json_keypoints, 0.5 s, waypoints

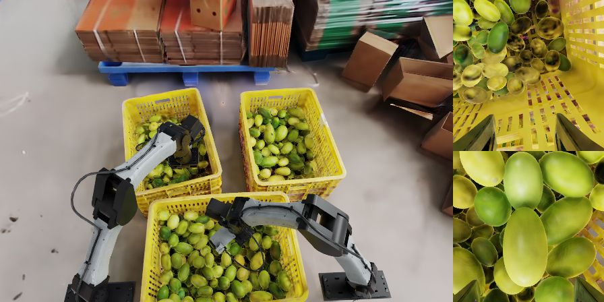R 197 -31 175, 9 0 -100, 75 66 7, 67. L 417 138 277, 13 -4 -99, -1 -100 4, 45. Camera -94 27 1163, 54 -4 -84, -4 -100 2
{"right": {"points": [185.9, -30.8, 294.6, 164.2, -59.8, 172.2, 229.4, -2.3, 178.0]}, "left": {"points": [400.8, 143.1, 396.0, 416.2, 106.2, 278.3, 416.8, 170.7, 275.9]}}

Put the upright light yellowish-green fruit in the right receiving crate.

{"right": {"points": [189.9, -31.3, 238.7, 167.8, -60.7, 116.3, 233.3, -2.7, 122.0]}, "left": {"points": [400.9, 143.1, 396.2, 416.4, 106.6, 278.5, 417.0, 170.2, 276.1]}}
